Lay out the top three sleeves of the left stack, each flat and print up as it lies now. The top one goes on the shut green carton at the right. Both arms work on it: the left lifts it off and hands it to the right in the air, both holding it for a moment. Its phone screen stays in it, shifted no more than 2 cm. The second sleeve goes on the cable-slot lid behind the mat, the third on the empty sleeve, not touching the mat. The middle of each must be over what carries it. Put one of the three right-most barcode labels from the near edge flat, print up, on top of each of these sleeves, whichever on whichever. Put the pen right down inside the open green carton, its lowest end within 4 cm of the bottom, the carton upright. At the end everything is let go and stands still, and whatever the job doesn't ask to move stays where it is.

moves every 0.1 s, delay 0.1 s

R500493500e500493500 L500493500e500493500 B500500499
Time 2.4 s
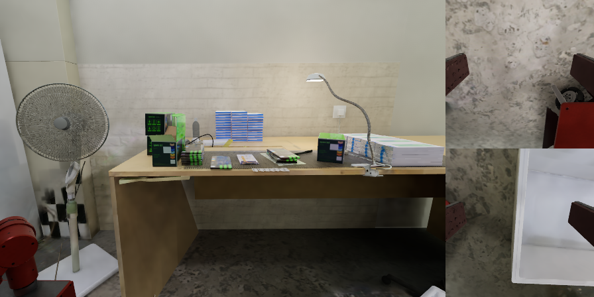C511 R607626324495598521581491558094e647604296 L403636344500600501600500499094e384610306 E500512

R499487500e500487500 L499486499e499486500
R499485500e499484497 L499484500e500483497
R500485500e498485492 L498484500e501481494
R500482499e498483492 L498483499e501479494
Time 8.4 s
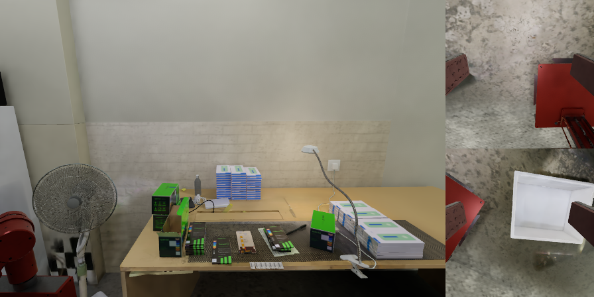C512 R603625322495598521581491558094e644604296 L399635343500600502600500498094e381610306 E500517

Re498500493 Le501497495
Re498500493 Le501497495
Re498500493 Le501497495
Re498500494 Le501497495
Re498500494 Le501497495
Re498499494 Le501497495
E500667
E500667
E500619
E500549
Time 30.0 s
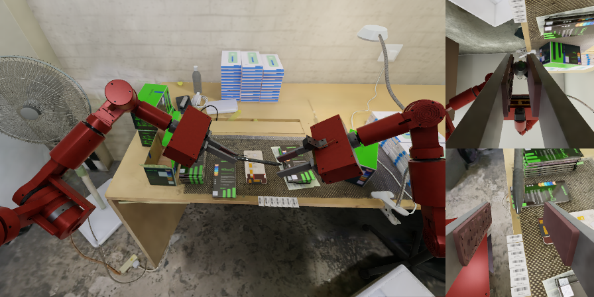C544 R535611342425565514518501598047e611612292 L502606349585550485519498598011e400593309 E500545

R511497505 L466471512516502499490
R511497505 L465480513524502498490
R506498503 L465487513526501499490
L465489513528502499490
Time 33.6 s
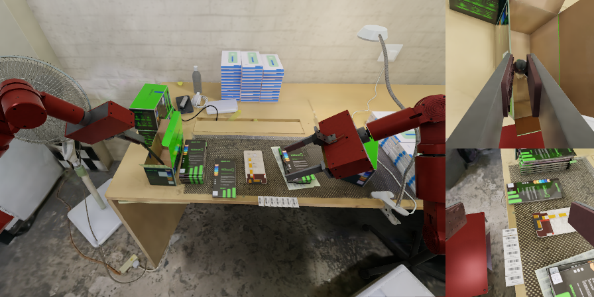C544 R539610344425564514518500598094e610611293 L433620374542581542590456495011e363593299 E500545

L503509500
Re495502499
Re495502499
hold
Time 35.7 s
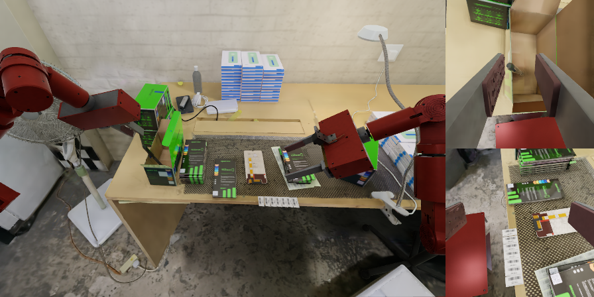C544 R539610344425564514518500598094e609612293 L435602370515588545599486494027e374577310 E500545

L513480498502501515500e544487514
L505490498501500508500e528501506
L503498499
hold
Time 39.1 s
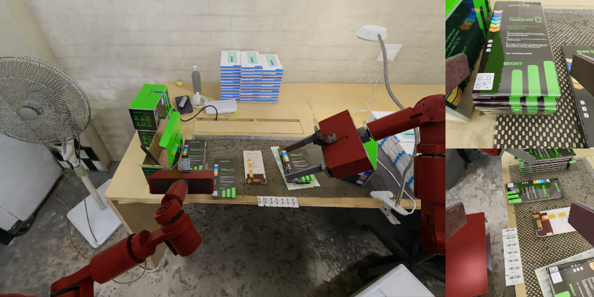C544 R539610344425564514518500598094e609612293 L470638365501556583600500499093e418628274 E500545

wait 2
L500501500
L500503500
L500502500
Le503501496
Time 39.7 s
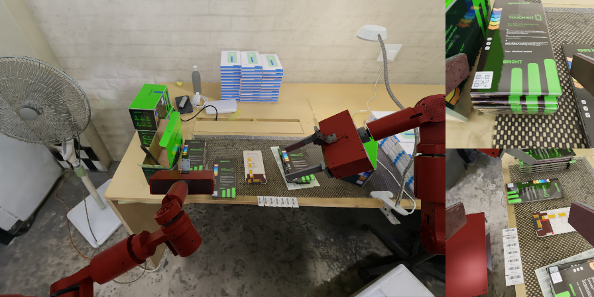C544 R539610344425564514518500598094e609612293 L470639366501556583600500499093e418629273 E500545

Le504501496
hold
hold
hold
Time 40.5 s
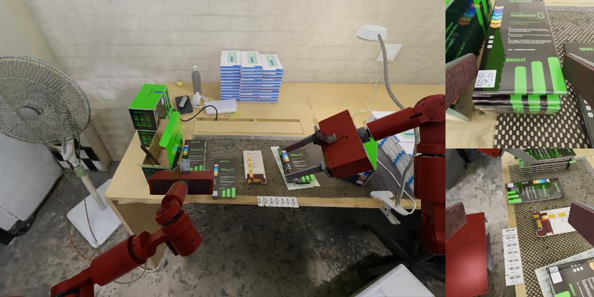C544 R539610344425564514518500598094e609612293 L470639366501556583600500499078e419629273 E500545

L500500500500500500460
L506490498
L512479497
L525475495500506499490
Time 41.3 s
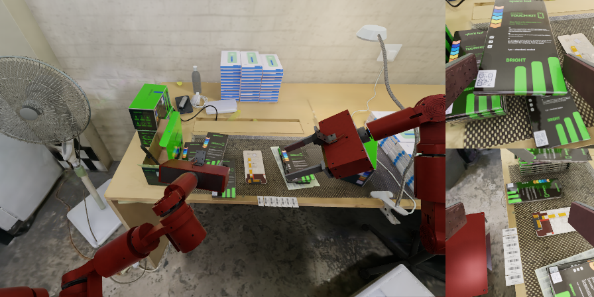C544 R539610344425564514518500598094e609612293 L489627361526557578595500469078e421624279 E500545

L529487495500529499490
L521488495500529499490
L515489494500528500490
L509490494500528500490e466484522
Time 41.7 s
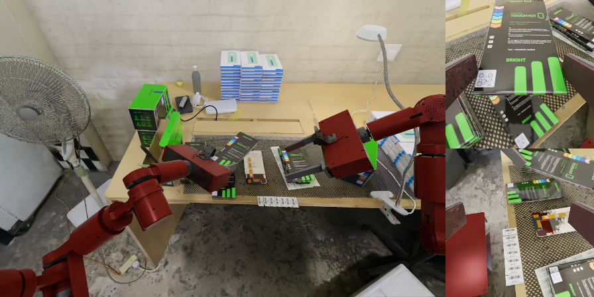C544 R539610344425564514518500598094e609612293 L500622359558557559572500430078e408620289 E500545

L505491494500528499490e466480522
L503491494500528499490
L502492495500528500490
L503490495499528500490
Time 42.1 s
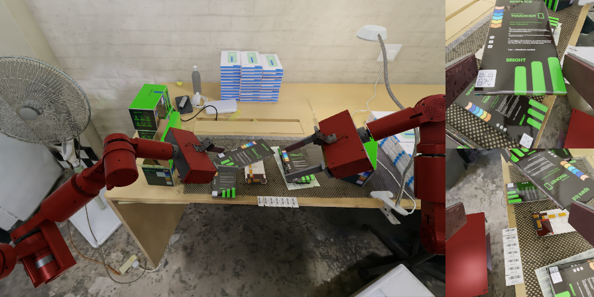C544 R539610344425564514518500598094e609612293 L502619355578556528534500406078e396608299 E500545

L503489494499528499490
L504489494499527499490
L504489493499527499490
L504490493499522499490
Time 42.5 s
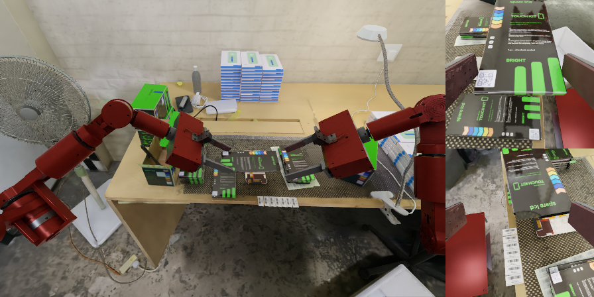C544 R539610344425564514518500598094e609612293 L502616353583556493491500400077e396593309 E500545

L503492495499516500490
L502495498500508500490
L502496500
hold
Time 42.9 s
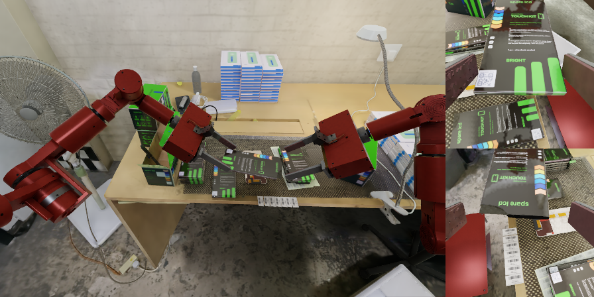C544 R539610344425564514518500598094e608612293 L503614352581556481477500403077e403585313 E500545

hold
R494501500501501500500
R488502500501502500500
R481504501500503501500
R477506502500504501500
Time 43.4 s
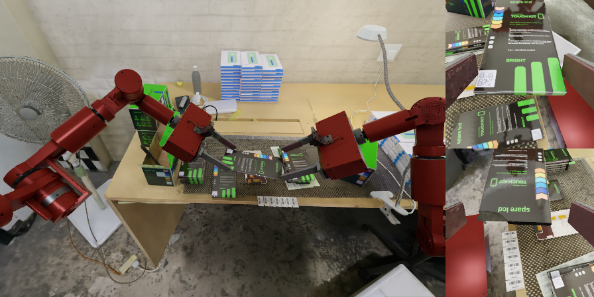C544 R535611345425564516521500598094e606613292 L503614352581556481477500403077e403585313 E500545

R482509502
R487510502
R494505501
hold
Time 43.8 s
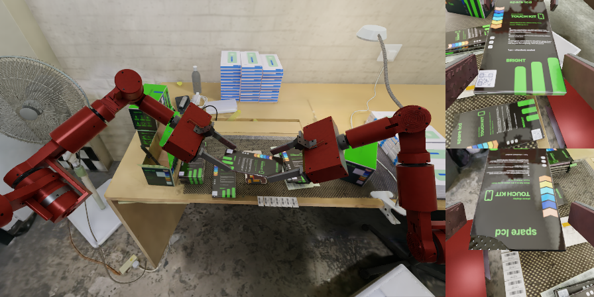C544 R529615345425564518523500597094e603615291 L503614352581556481477500403077e403585313 E500545

hold
hold
R500500500500501500460
R500499500500501500460
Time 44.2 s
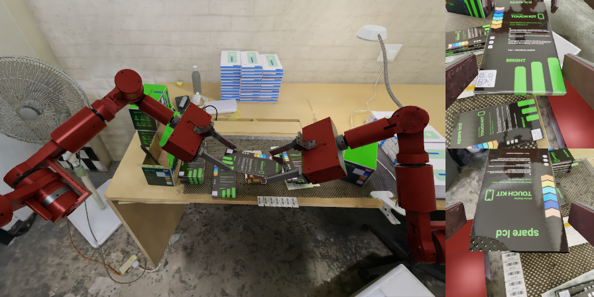C544 R529615345425564518524500597078e603615291 L503614352581556481477500403077e403585313 E500545

R500499500500500500460
R500500500500500500460
R500500500500500500460
hold
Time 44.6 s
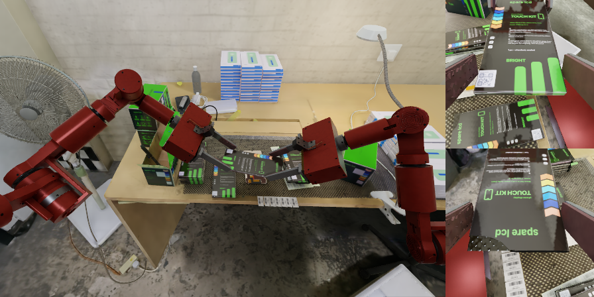C544 R529615345425564518524500597078e603616290 L503614352581556481477500403077e403585313 E500545

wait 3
L500500500500500500517
L500500500500500500517
L500499500500500500511
hold
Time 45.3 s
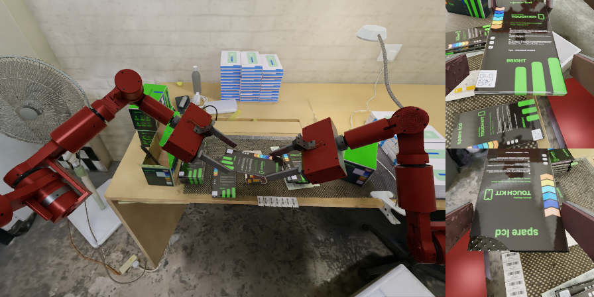C544 R529615345425564518524500597078e603616290 L503613352581556481477500403094e403585313 E500545

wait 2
R506499499 L497495500
R512498498 L493491500
R524497502500505500490 L493492502500492500500
R533495506500510500490 L493496504500484500500
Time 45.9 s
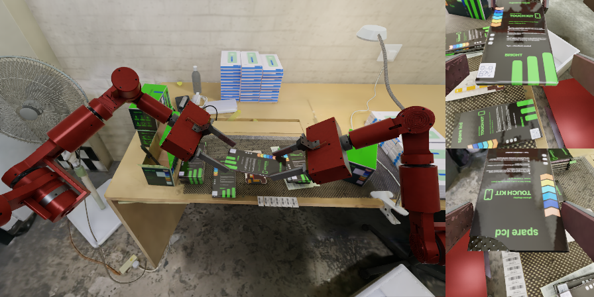C544 R535614346426564521527500596078e606616289 L502610352582555485483500402094e399587312 E500545

R539495514500519499490 L495505504500477500500
R543494520500526499490 L498509505500472500500
R544494521500527500490 L498510505501472500500
R544495520500528500490 L498510505502472501500
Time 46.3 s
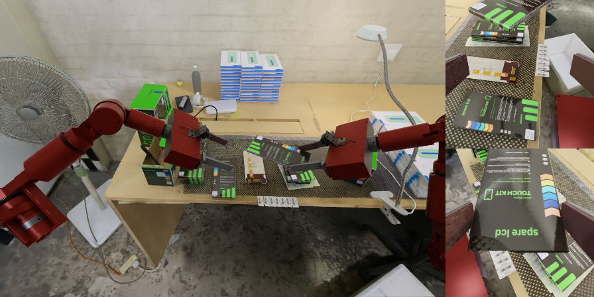C544 R552612353437564544558501582078e613618285 L501613354581556518523498403094e391600305 E500545

R543497518500528500490 L498510505501472501500e521540475
R541499516500527500490 L497509505501471500500e537543471
R539502512500527500490 L498509504500471500500
R537504509500527500490 L497509504500471500500
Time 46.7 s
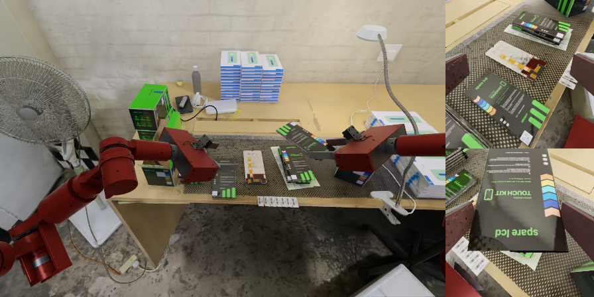C544 R568611359458565564584501554078e616619281 L499617357567556548559499419094e398613296 E500545

R535507507500527500490 L491509504501471500500e549525467
R533508505500528500490 L486511504501471500500e547521466
R532509503500527500490 L479513504500471500500
R533509503500527500490e496502499 L473513504500471500500
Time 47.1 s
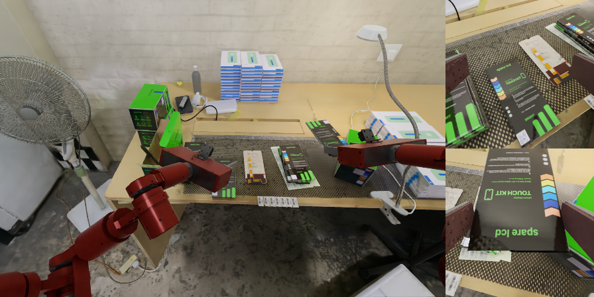C544 R586615362493564576600502508078e615622278 L492622360535556575591499458094e418623282 E500545

R533509503500528500490e495500503 L468515504500471500500
R533508503500527499490 L466515504500471501500
R530508504500525500490 L465518509500481501500
R528509504500524500490 L465520513500491500500
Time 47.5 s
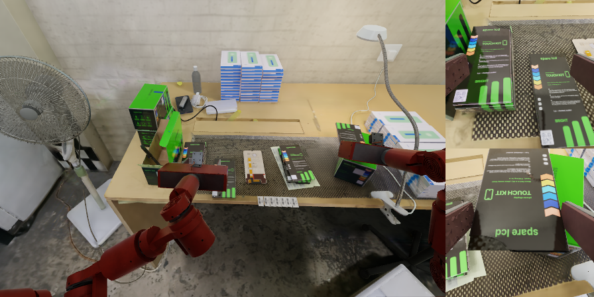C544 R601619363524565572594502467078e611623279 L479629363504556583600499495094e425625275 E500545

R521511505500517500490 L478519508500496500500
R514513506500510500490 L494516502
R509515506500505500490 L499508500
R505517506
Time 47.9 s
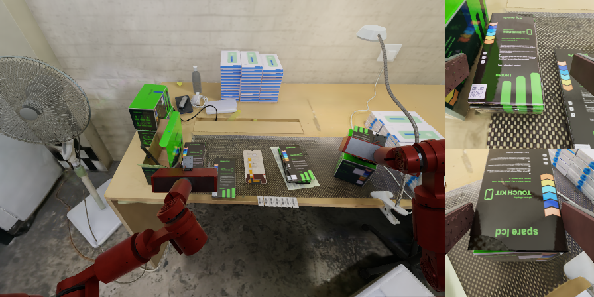C544 R607624365537565567587502451078e608623280 L472636365501556583600499499094e422628274 E500545

R503510504 Le504501495
R501502501 Le504501495
hold
hold
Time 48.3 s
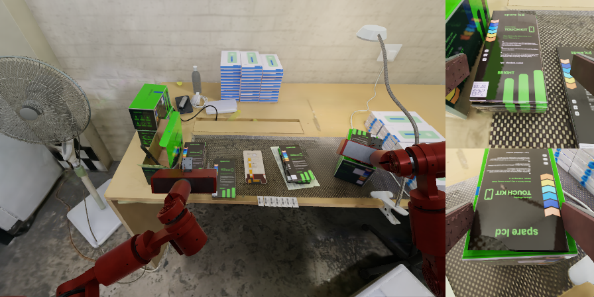C544 R608627367537565567587502450078e609625278 L472636365500556583600500500094e422628272 E500545

hold
R500499500500500500516
R500499500500500500516
R500500500500500500510
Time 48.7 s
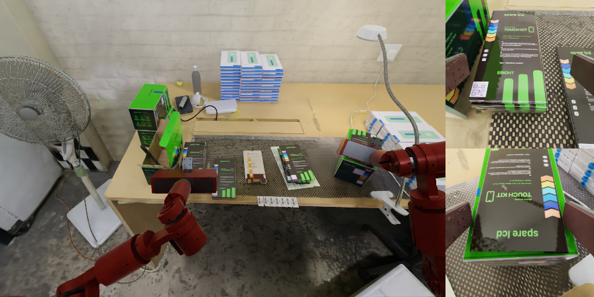C544 R608627367537564567587502450088e609625278 L472636365500556583600500500094e422628272 E500545

hold
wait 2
R499495497
R498490494
R489482484503504505500
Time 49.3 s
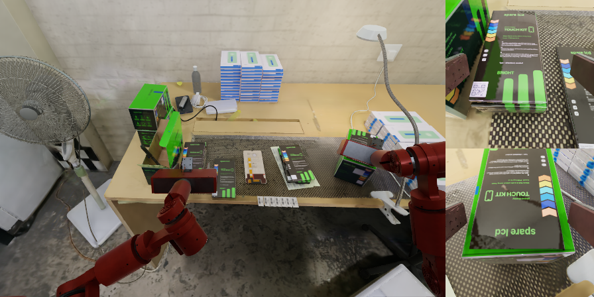C544 R608626365537565566587502450093e607624278 L472636365500556583600500500094e422628272 E500545

R481476475506509510500
R470484477507510517500
R462494482509509522500
R457505489509506525500
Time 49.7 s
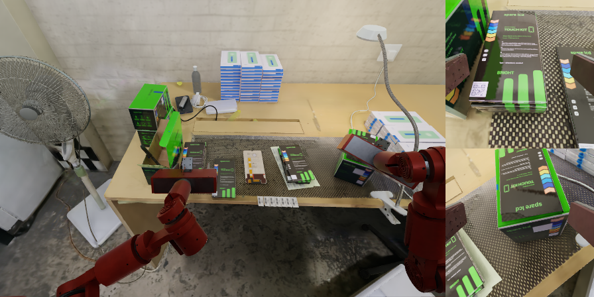C544 R596619356531565569575528440093e598626277 L472636365500556583600500500094e422628272 E500545

R456513494509504527500
R456515495509503527500e483517465
R456515495509503526500e490510450
R459516490509503525500
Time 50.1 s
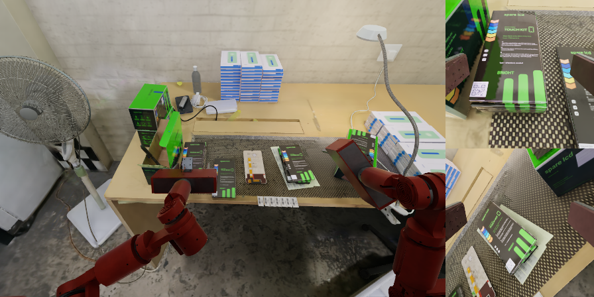C544 R577625355509562578551564443093e587631259 L473636365501556583600499499094e422627272 E500545

R462518484509502525500
R468522475511500522500
R473527467512500520500 L500504500
R478532458512500519500 L500506500
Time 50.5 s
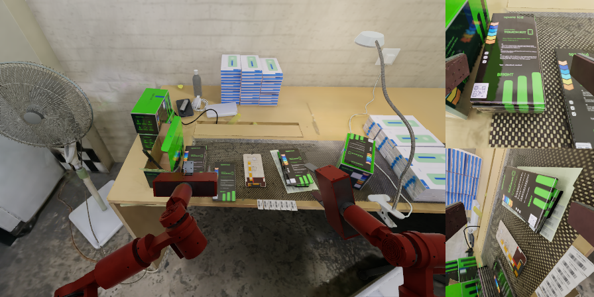C545 R566636345491546588524587457093e586634222 L477638364501556583600500499094e425628270 E500545

R482533454513498517500 L500505500
R487527462510498512500 L500502500
R492519472507499508500
R496508486504500505500
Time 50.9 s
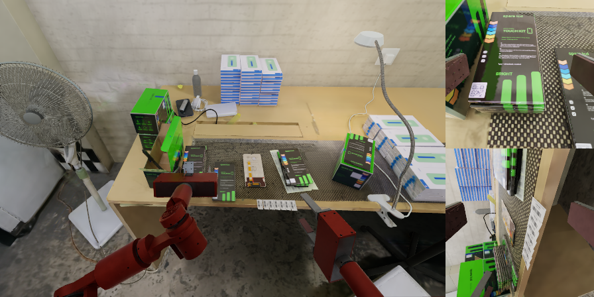C545 R560647330481528594506596473093e595627194 L477639364501556583600499500094e425628270 E500545

R499503496
hold
hold
hold
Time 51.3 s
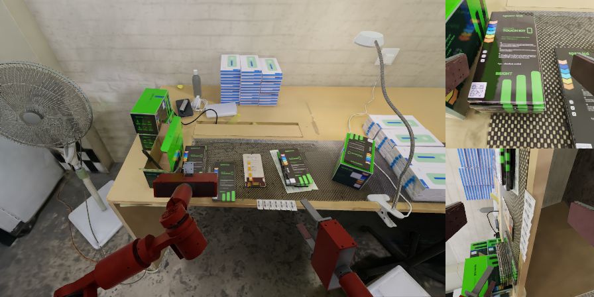C545 R560649328481528594506596472093e597625191 L477639364501556583600499500094e425628270 E500545

R500502501504501500460
R500505503507502501460
R500511505512504502466
R500514507517506503484
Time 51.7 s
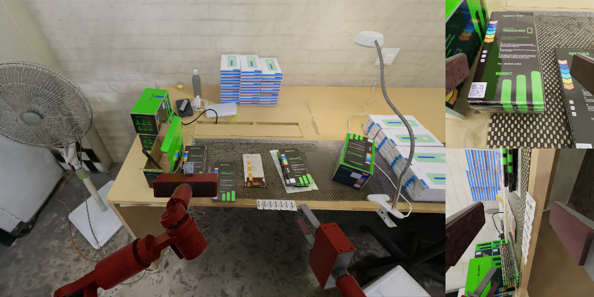C545 R560651330484516597503599484050e596626193 L477639364501556583600499500094e425628270 E500545

R499510509512504502493
R498505512506502501500
R498502514503501500500
R498502514
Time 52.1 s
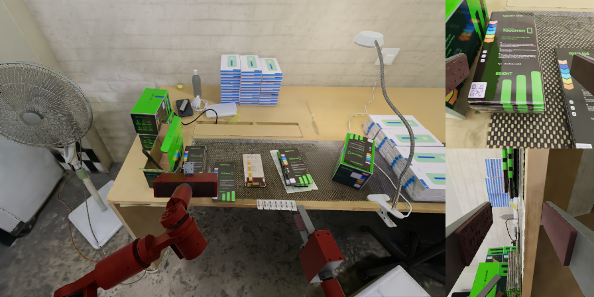C545 R559655334488505599501600495044e592628198 L477639364501556583600499500094e425628270 E500545

R499500508
R500499502
hold
hold
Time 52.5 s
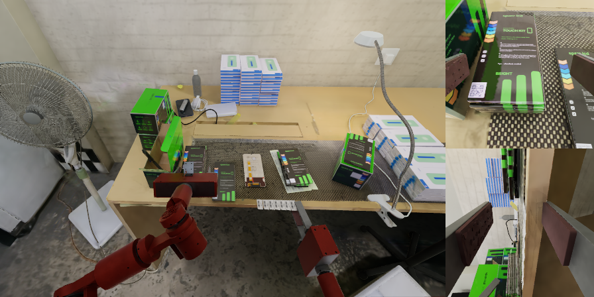C545 R559654337488503599501600497044e591630200 L477639364501556583600499500094e425628270 E500545

R500499500500500500460
R500499500500500500460
R500500500500500500474
R500500500500500500494
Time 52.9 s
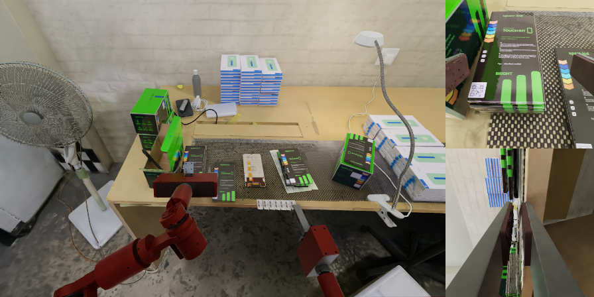C545 R559655337488504599501600496004e591630200 L477639364501556583600499500094e425628270 E500545

hold
hold
hold
R500488500 L494503499
R500476500 L488506498
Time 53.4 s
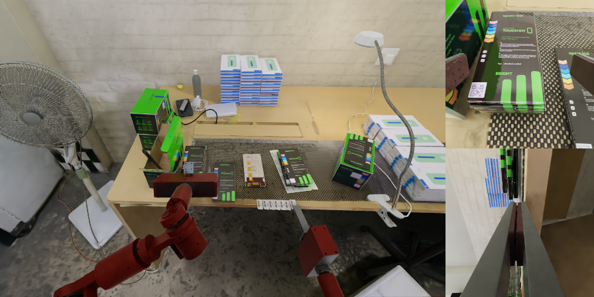C545 R559653337488504599501600496000e591629200 L476640364501556583600500499094e424628270 E500545

R501464506498501500500 L491508499
R502456512495502501500 L497508500
R514460522488506501500 L500508500e502503491
R525467530482510500500 L500508500e503503490
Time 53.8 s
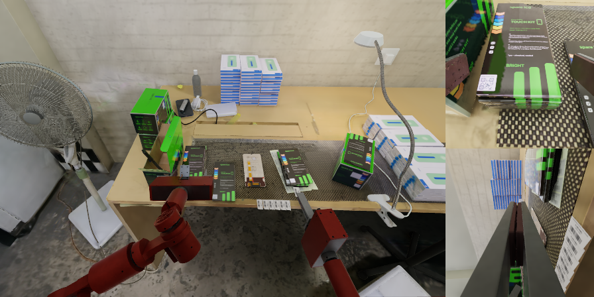C545 R562637342492515599500599485000e581628204 L473644364500556583600500500094e421629268 E500545

R529468532481512501500 L500505499
R530468533480512502500
R533471530482512502500
R537474527484512502500e498502597
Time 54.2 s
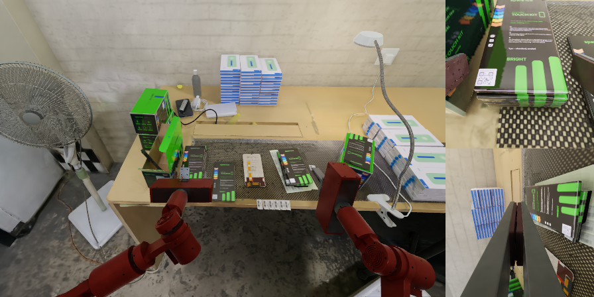C545 R575624356509543590493590458000e559625229 L473645364500556583600500500094e422630266 E500545

R544480524485511502500
R548483521487511502500
R551488516489512503500e528489570 Le504501495
R553491514490512503500e543491562 Le504501495
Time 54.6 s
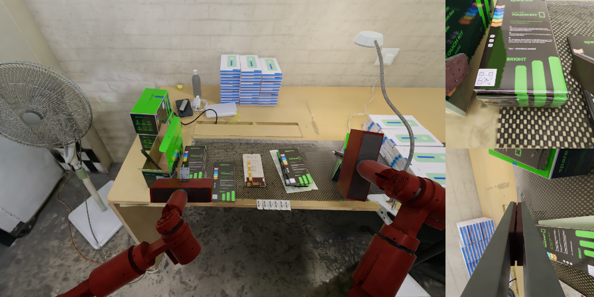C545 R595619364521561576481579442000e562622263 L473645364500556583600500500094e422630266 E500545

R552496514491510502500
R546498514493509502500
R531506514495506501500e532495522
R517513514498502501500e530503508
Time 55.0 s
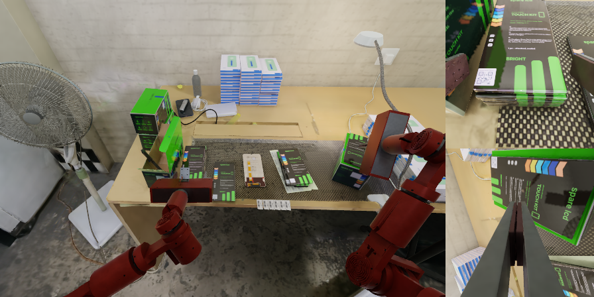C545 R614619370529570565471571436000e575618280 L473645364500556583600500500094e423630265 E500545

R510512510
R505509507
R502505504
Re506500501
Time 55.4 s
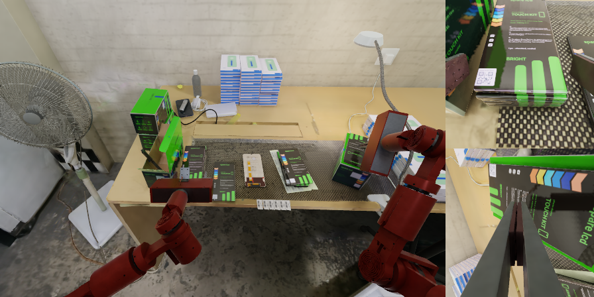C545 R617624374528571565471571435000e581619282 L473645364500556583600500500094e423630265 E500545

Re506500501
hold
hold
hold
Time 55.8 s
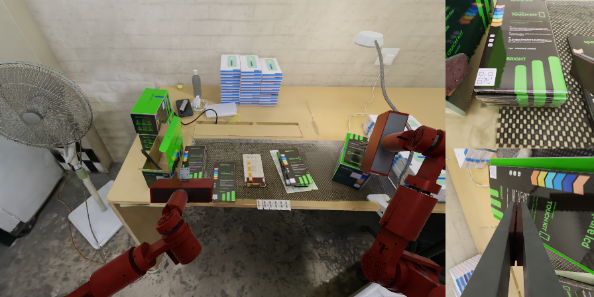C545 R617623374529571565470571436000e582620282 L473645364500556583600500500094e423630265 E500545

L499497500
L500495500
L500496500
hold
hold
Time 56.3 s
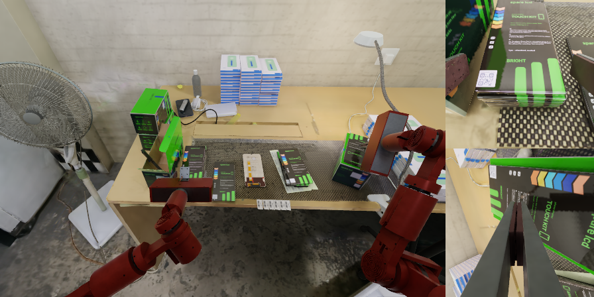C545 R617623374529571565470571436000e582620282 L473644364500556583600500500094e423630265 E500545

hold
R500499500500500500530 L500500500500500500460
R500499500500500500530 L500500500500500500460
R500499500500500500516 L500500500500500500460
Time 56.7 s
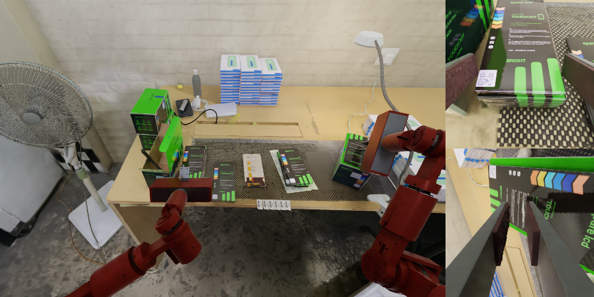C545 R617624374529571565470571436030e582620282 L473644364500556583600500500078e423630265 E500545

L500499500500500500460
L500499500500500500460
hold
R497499493 L506490499
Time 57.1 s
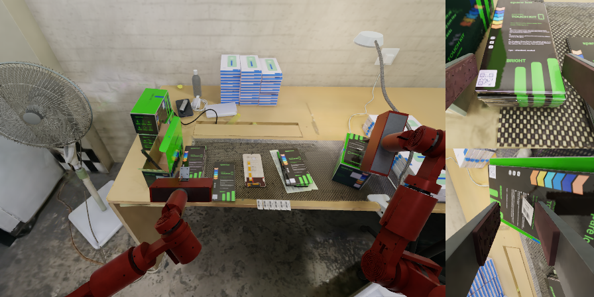C545 R617624374529571565470571436030e582620281 L473644364500556583600500500078e424630265 E500545

R494499486 L512480498
R490492479 L517478496
R488485474e504503497 L520480494
R489481477e509499503 L512489496
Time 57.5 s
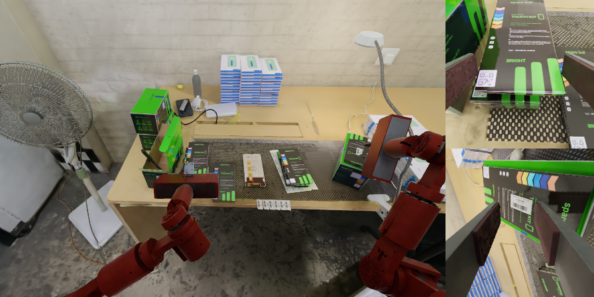C545 R613620365528571564470570436030e581621280 L480636362501556583600499500078e429628267 E500545

R492478480 L503497499
R496486490
R499497498 Le497498504
Le497498505
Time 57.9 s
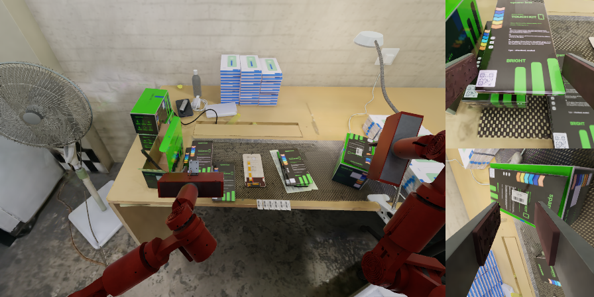C545 R611615360528571565470571436030e582620281 L481635361501556583600499500078e432627267 E500545

hold
hold
hold
R496498500500495498540 L509496500500507500490
